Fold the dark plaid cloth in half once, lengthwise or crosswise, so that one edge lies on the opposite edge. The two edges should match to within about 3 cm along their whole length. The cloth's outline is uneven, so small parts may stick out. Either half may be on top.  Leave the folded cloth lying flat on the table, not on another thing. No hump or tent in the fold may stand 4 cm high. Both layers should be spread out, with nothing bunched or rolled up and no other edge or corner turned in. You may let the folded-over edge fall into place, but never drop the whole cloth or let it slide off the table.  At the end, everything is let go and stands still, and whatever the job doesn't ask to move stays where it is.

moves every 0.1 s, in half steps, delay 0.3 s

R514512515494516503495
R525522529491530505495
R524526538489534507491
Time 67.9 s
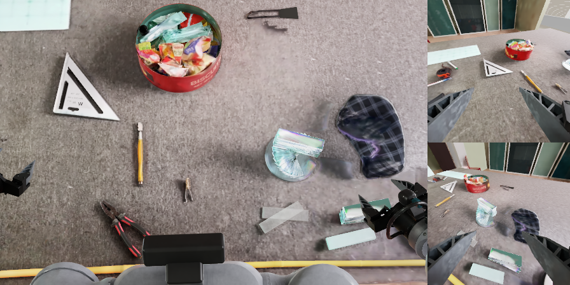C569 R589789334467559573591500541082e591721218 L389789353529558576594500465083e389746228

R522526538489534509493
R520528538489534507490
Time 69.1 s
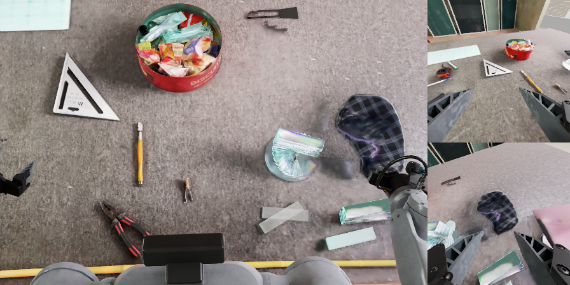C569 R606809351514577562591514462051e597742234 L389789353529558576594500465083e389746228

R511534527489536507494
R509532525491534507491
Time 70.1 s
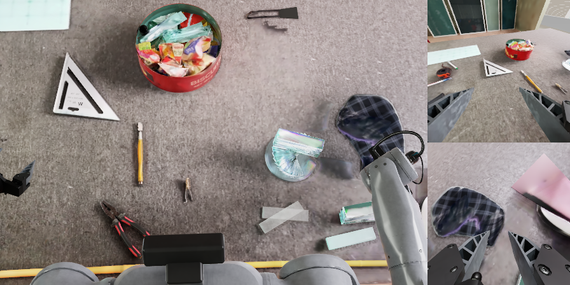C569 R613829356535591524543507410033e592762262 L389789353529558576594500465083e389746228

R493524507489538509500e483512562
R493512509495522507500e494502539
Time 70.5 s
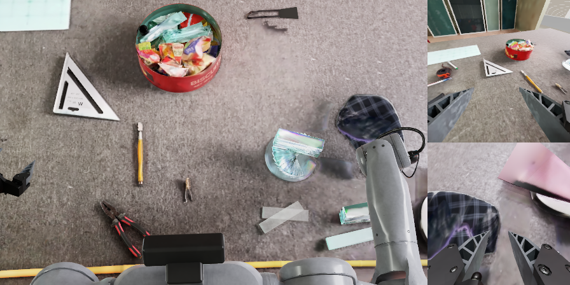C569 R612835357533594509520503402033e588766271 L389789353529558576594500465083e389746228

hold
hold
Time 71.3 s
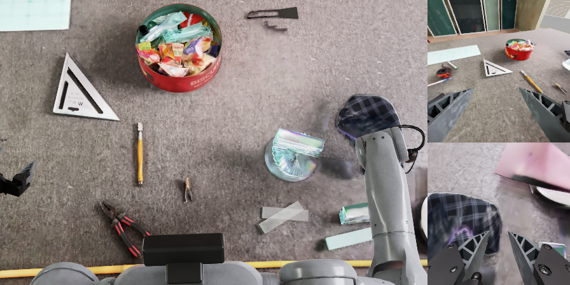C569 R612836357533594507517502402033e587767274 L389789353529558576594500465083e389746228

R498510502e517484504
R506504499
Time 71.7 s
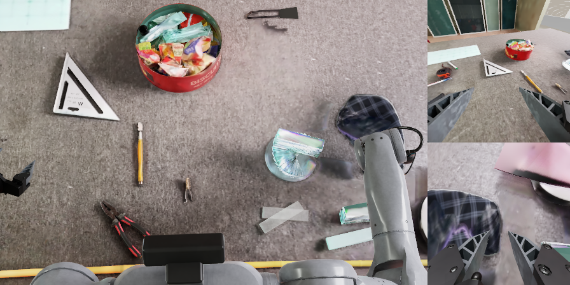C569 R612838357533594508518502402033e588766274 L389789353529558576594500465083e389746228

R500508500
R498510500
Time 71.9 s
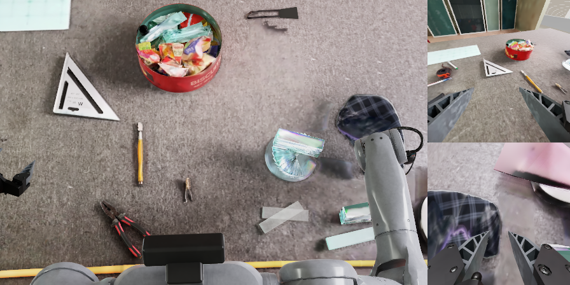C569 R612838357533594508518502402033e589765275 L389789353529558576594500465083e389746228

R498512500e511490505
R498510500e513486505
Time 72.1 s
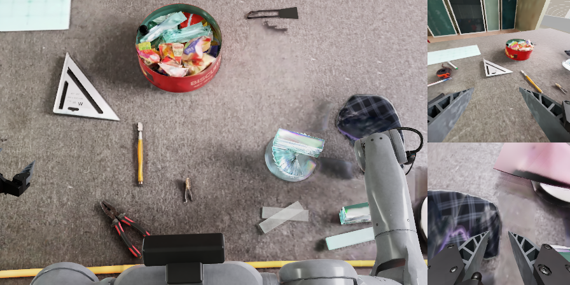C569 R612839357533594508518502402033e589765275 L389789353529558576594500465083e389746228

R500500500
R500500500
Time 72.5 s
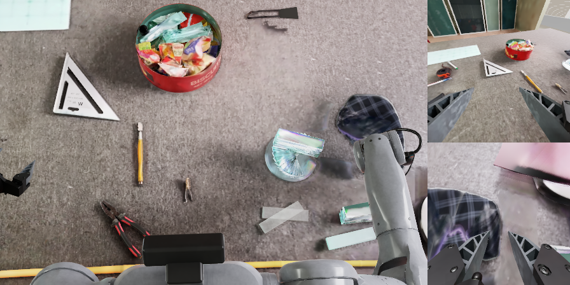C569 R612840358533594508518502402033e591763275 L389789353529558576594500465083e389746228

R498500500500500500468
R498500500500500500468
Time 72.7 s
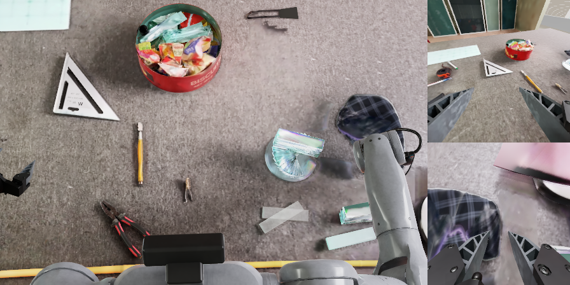C569 R612840358533594508518502402033e591763275 L389789353529558576594500465083e389746228

R500502498500500500481
R500500500500500500492
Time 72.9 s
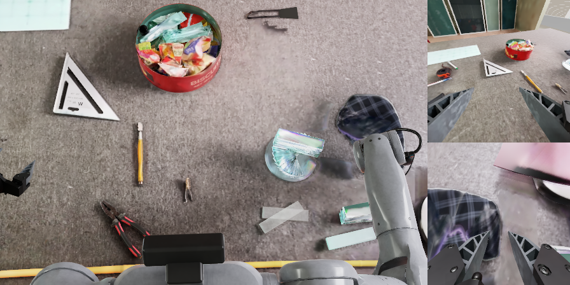C569 R612840358533594508518502402015e591763275 L389789353529558576594500465083e389746228

R500500500500500500492
R500500500500500500492
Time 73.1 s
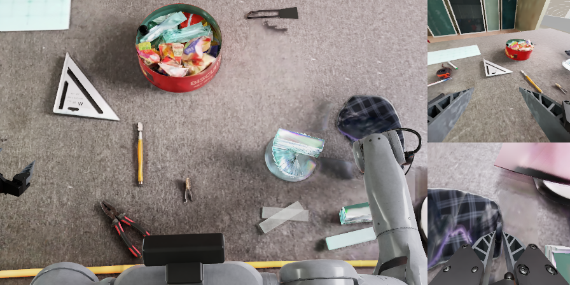C569 R612840358533594508518502402010e591763275 L389789353529558576594500465083e389746228

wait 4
R500474502
R498446504
R500422520
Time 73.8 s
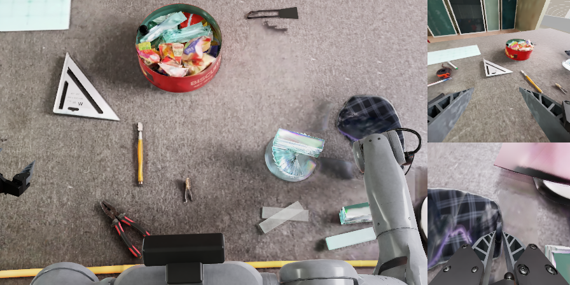C569 R612839357533594507518502402010e591763275 L389789353529558576594500465083e389746228

R500412532
R496410551e521464542
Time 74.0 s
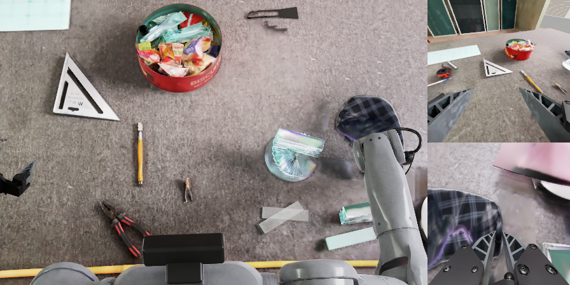C569 R611834358533594507518501402010e592762275 L389789353529558576594500465083e389746228

R491410563e522456556
R494418575
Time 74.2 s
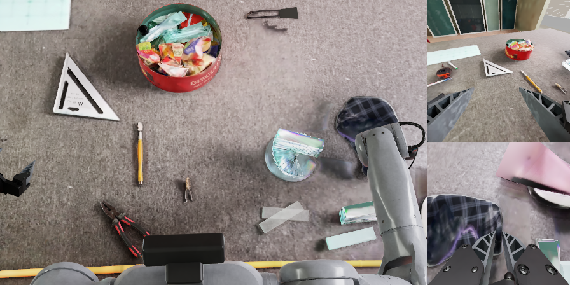C569 R611828359533594506518500402010e593760277 L389789353529558576594500465083e389746228

R491424585
R491438596
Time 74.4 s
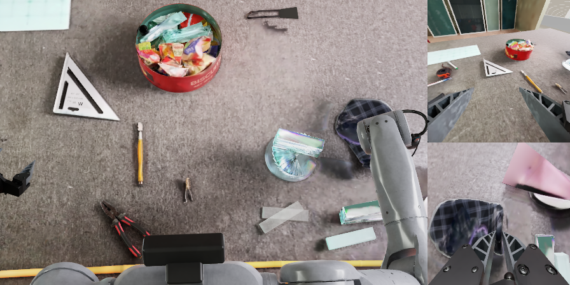C569 R609818366532594507518501402010e595755284 L389789353529558576594500465083e389746228

R491444602
R484468604510500501492
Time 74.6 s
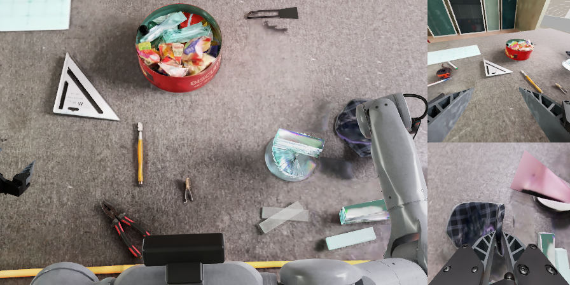C569 R607814372532595506518501402010e596751290 L389789353529558576594500465083e389746228

R476488605515500504492
R474514595517500504492
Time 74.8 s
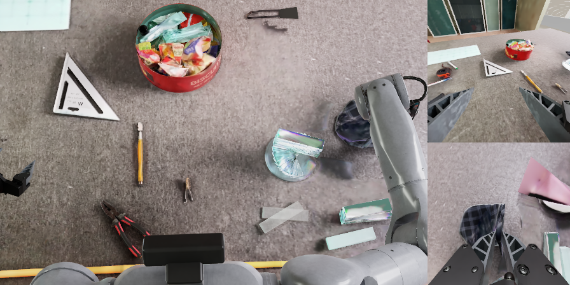C569 R607809381533594507517501402009e594748298 L389789353529558576594500465083e389746228

R472528590517500504492e456498553
R476542573515500504492e460500541
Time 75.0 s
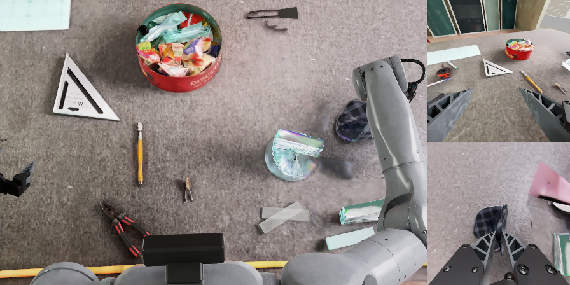C569 R605809394532594513517507402009e589747306 L389789353529558576594500465083e389746228

R483546562515500504492
R487548546512500503492
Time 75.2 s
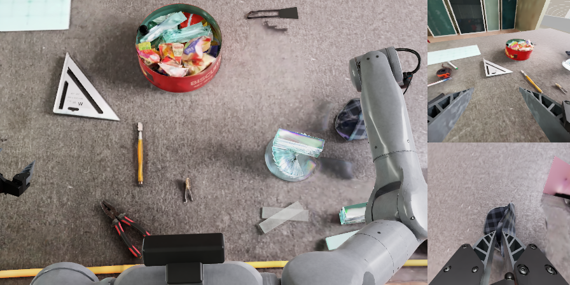C569 R603811400531593517517512402009e586747310 L389789353529558576594500465083e389746228

R488548534510500503492
R491536523508500503492
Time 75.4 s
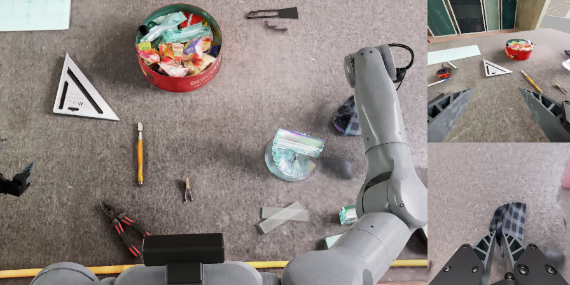C569 R602817408530593523517519403009e581748314 L389789353529558576594500465083e389746228

R494528515506500501492
R495514509
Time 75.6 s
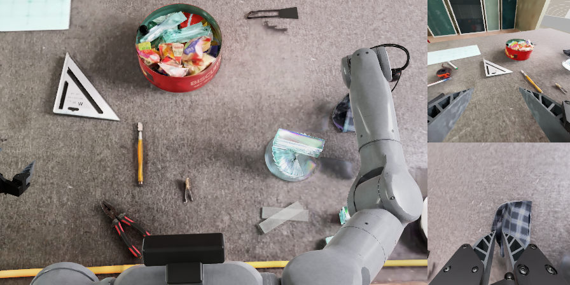C569 R601821410529592526517522404009e579749315 L389789353529558576594500465083e389746228

R498506502
hold
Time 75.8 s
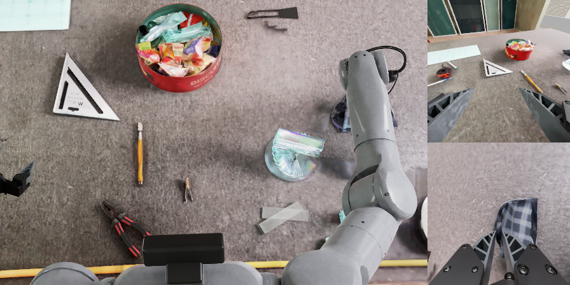C569 R601824412528592528516524404009e577749316 L389789353529558576594500465083e389746228

hold
hold
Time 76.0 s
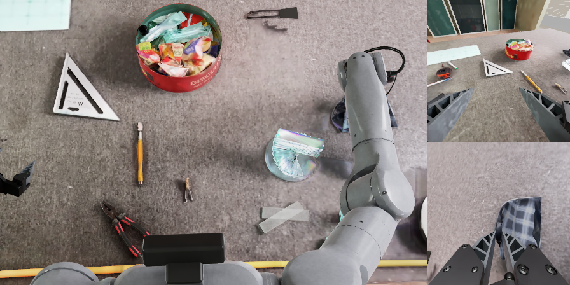C569 R600824412528592529516525404009e577749317 L389789353529558576594500465083e389746228

R500500500500500500521
R500500500500500500521
R500496498500500500533
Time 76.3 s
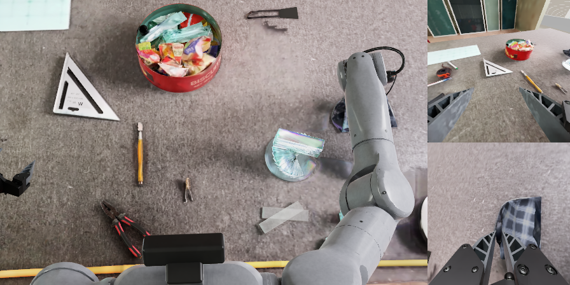C569 R600824412528592529516525404009e577749317 L389789353529558576594500465083e389746228

R500492496502500500519
R502472484506500499527
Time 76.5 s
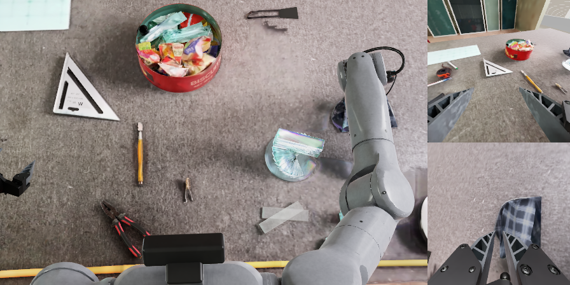C569 R600824412528592529516525404027e577749317 L389789353529558576594500465083e389746228

R503454472510500501518
R507432459516500500523
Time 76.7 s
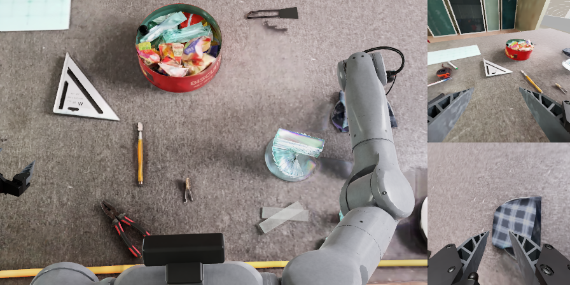C569 R600823412529591529517525405044e578750315 L389789353529558576594500465083e389746228

R511422451518500500514
R513424450516500498516
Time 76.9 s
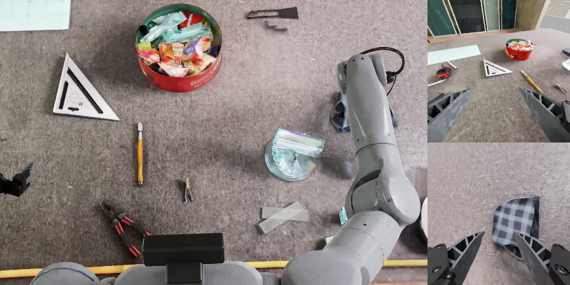C569 R599819410528590532517529406061e583750311 L389789353529558576594500465083e389746228

R513432454514500498510
R509460473508498499506
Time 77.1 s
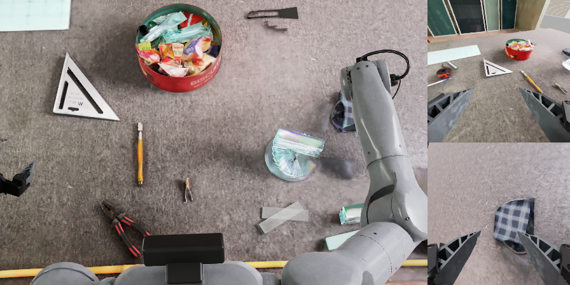C569 R599809405527588540516536408075e591749301 L389789353529558576594500465083e389746228

R509486489
Re498508496
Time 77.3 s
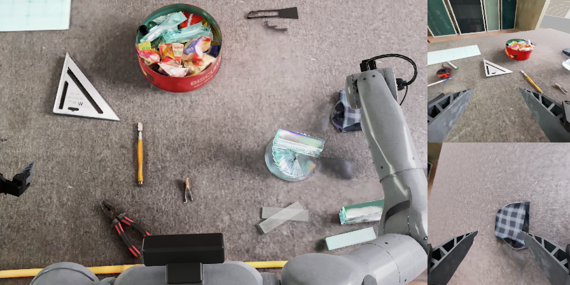C569 R600804401527586543516540410082e595748297 L389789353529558576594500465083e389746228

Re496508498
R496500498
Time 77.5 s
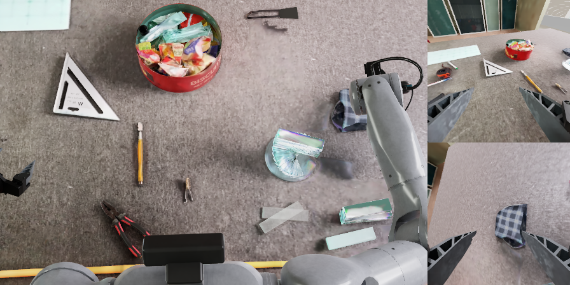C569 R601803400528585544517540410082e597747294 L389789353529558576594500465083e389746228

hold
hold
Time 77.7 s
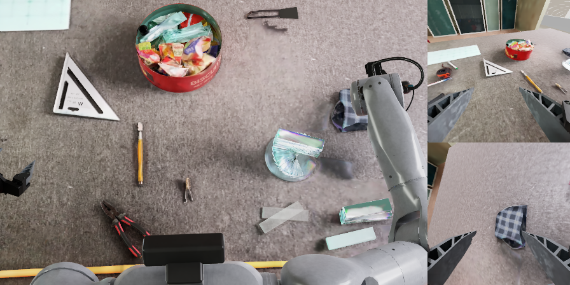C569 R601803400528585544517541410082e597747294 L389789353529558576594500465083e389746228

hold
hold
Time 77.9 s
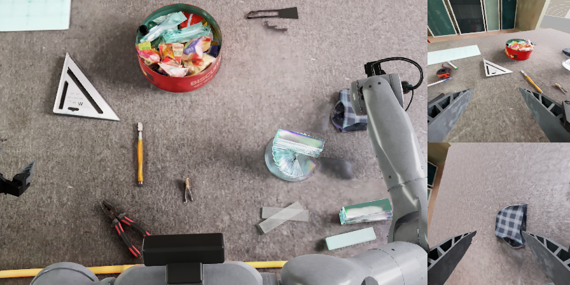C569 R601803400528585544517541410082e597747294 L389789353529558576594500465083e389746228

hold
hold
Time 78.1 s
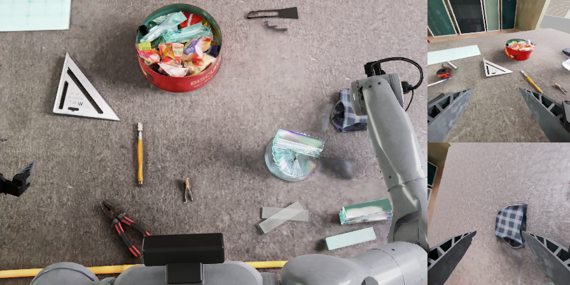C569 R601803400528586544517541410082e597747294 L389789353529558576594500465083e389746228

hold
hold
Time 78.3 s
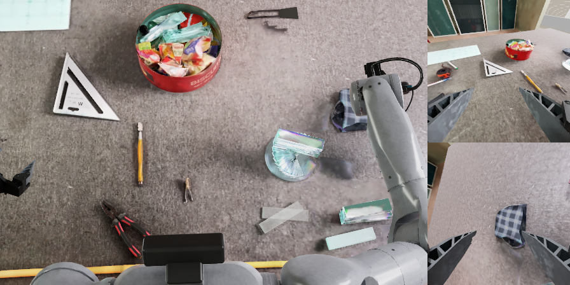C569 R601803400528586544517541410082e597747294 L389789353529558576594500465083e389746228

hold
hold
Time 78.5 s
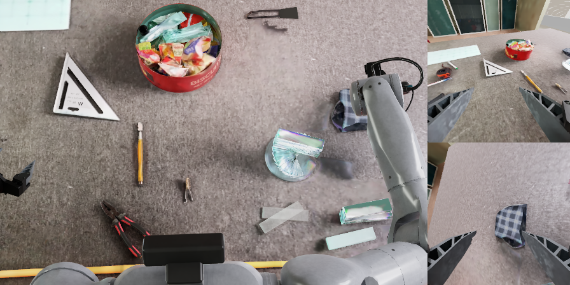C569 R601803400528585544517541410082e597747294 L389789353529558576594500465083e389746228

hold
hold
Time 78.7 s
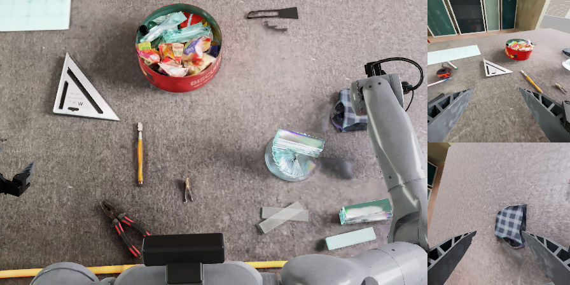C569 R601803400528585544517541410082e597747294 L389789353529558576594500465083e389746228

hold
hold
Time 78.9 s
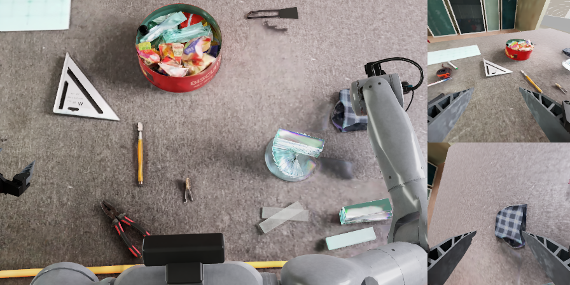C569 R601803400528585544517541410082e597747294 L389789353529558576594500465083e389746228

hold
hold
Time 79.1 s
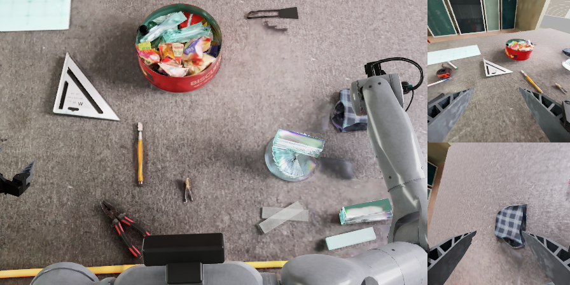C569 R601803400528585544517541410082e597747294 L389789353529558576594500465083e389746228

done
